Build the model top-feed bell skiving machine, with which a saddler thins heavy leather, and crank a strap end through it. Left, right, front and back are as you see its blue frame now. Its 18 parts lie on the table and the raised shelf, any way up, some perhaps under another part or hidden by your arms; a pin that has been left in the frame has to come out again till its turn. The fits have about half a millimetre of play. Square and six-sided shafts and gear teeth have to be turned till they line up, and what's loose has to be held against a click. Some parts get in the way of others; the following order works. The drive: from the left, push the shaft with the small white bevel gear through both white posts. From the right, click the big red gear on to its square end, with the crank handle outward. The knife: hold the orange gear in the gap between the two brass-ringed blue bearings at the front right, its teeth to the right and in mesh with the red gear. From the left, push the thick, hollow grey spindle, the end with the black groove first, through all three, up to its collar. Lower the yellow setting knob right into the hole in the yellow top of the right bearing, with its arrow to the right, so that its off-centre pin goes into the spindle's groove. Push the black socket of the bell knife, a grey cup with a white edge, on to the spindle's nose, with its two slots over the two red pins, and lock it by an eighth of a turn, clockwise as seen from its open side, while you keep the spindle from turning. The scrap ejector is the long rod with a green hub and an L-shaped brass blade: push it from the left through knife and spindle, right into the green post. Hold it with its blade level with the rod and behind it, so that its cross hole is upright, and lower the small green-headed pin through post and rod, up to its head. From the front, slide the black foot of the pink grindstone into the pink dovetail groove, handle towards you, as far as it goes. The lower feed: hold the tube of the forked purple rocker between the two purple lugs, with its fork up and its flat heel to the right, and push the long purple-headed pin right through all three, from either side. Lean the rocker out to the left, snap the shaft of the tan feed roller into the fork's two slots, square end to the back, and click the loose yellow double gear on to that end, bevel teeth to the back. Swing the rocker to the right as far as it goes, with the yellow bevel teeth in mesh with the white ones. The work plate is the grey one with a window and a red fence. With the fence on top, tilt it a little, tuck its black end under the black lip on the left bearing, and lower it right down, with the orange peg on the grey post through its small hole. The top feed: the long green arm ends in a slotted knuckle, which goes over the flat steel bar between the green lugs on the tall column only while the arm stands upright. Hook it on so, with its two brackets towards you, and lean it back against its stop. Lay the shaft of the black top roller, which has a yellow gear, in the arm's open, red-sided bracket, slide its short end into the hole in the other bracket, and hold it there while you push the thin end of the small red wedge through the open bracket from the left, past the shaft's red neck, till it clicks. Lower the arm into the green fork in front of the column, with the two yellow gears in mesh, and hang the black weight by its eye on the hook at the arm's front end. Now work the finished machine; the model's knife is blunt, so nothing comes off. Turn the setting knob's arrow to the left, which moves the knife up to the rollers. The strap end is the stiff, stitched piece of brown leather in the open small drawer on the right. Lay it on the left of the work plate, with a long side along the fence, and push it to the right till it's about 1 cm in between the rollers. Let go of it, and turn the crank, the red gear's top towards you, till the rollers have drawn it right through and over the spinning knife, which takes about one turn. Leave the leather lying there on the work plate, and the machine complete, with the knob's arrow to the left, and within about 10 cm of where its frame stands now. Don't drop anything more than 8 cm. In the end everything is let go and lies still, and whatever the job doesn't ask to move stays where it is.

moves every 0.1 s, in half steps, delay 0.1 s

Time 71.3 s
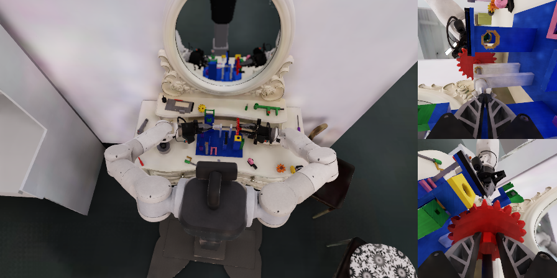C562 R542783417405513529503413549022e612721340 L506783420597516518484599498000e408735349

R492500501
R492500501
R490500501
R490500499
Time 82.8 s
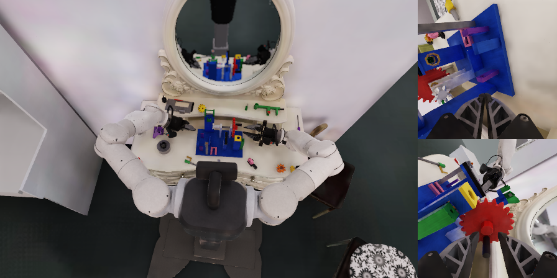C562 R549781414405513529503413549029e611712343 L476791422572569506433567532000e409703356

L350476534518502545500e499422482
L342464533516498543500e498426478
L338454529515494541500e498428472
L337446523515494539500e497432466
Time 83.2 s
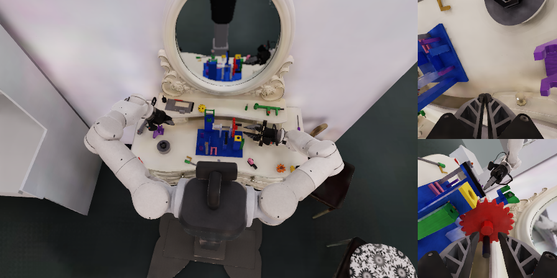C562 R549781414405513529503413549029e611712343 L445785427548586515417540538000e409687352

L345442515513492535500e497440464
L354442508513490531500e497446464
L368444501510490527500e497454464
L387448495508492523500e495464468
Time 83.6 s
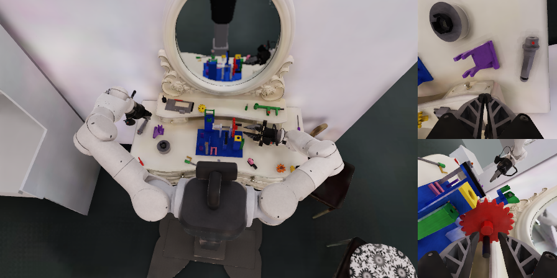C562 R549781414405513529503413549029e611712343 L416775428527593523408518535000e408676346

L409456493507492517500e496472472
L433466493505494512500e498480478
L459480495503496508500e499488488
L480490502e500496496
